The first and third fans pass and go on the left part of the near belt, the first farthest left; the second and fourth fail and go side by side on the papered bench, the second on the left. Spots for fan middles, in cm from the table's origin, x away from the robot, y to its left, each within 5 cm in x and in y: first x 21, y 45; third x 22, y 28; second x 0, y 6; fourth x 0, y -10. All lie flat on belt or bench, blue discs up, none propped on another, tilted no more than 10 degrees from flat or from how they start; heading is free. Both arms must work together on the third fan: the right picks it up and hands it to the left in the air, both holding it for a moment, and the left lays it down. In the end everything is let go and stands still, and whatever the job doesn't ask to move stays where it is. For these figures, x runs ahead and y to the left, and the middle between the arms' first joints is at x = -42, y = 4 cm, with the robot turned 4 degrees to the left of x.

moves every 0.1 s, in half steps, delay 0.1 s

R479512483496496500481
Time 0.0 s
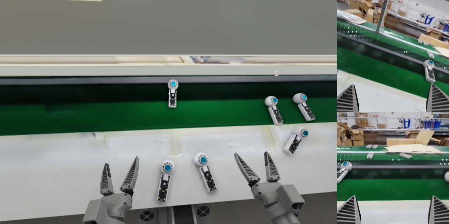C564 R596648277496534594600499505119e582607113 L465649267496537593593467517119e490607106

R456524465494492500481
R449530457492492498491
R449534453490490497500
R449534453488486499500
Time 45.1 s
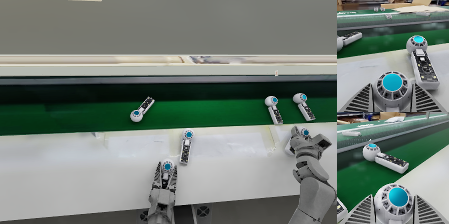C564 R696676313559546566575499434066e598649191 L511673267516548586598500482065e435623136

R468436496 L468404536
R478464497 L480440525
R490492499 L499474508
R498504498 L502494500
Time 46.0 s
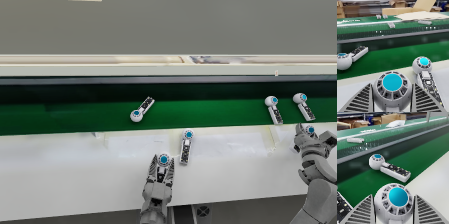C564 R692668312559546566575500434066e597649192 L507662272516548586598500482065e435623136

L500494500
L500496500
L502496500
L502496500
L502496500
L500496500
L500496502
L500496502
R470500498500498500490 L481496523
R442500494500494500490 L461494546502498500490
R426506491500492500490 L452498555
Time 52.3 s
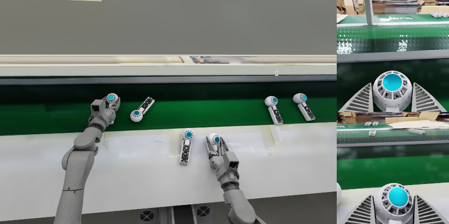C564 R571680300501547588600501499066e590639144 L432684356501548588600499499065e429628197

R496502496
R496502496
R496502496
R496502496
R496502496
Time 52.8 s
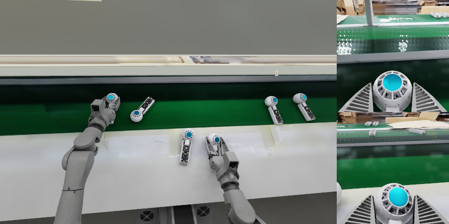C564 R571680300501547588600501499066e590639144 L432684356501547588600500499065e429628197

R496502498
hold
hold
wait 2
R500498498500498500534 L500498500500500500536
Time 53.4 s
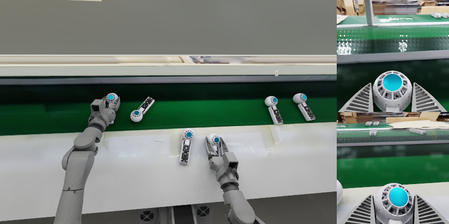C564 R570680300500547588600501499066e590639143 L432684356501547588600500499065e429628197

R500496498500498500534 L500496500500500500536
R504494500500500500530 L500494498500500500531
R504494498500500500508 L500492498500500500507
R505456486 L499456486
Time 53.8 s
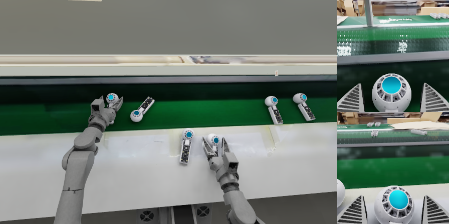C564 R570679300499546589600501500097e591639143 L433683356501547588600500499099e429628196

R505420476 L498418476
R505410460 L501408460
R497416448 L503416446
R496426434 L504430432
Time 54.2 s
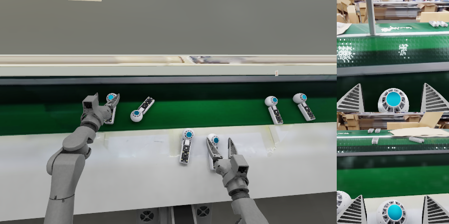C564 R571664294500546589600500500098e591637140 L432666351501546589600499500099e426627191

R501430426 L505436424
R503464452 L507470450
R503494482 L509502481
R502504496 L502506494
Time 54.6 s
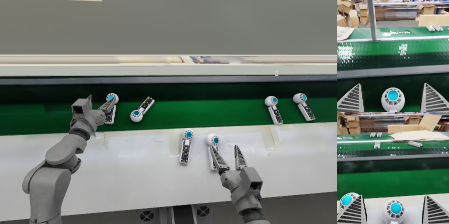C564 R570652284499546589600501500098e592632132 L432655340501547588600500499099e424626183

R502502498 L502502496
R502502498 L502502496
L502502496
L502502496
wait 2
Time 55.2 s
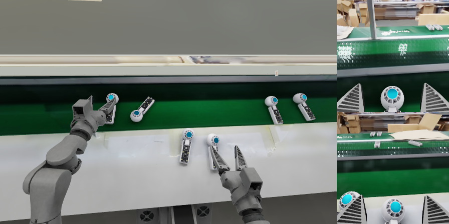C564 R570653284499546589600501500098e592632132 L432656340501547588600500499099e424626183

hold
hold
hold
hold
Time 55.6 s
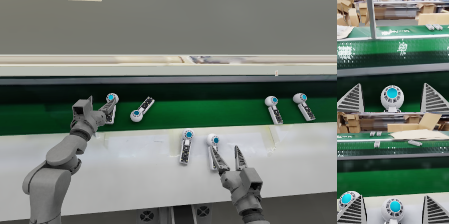C564 R570653284499546589600501500098e592632132 L432656340501547588600500499099e424626183

hold
hold
hold
hold
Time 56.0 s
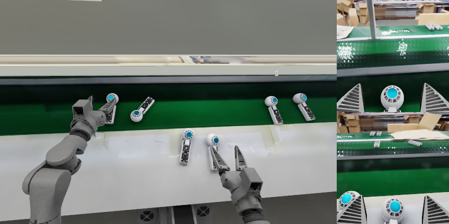C564 R570653284499546589600501500098e592632132 L432656340501547588600500499099e424626183

hold
hold
hold
hold
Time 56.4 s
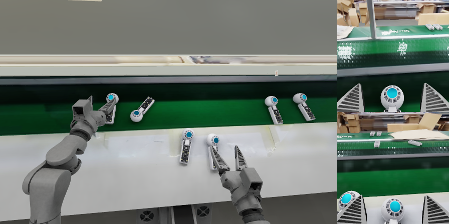C564 R570653284499546589600501500098e592632132 L432656340501547588600500499099e424626183

done
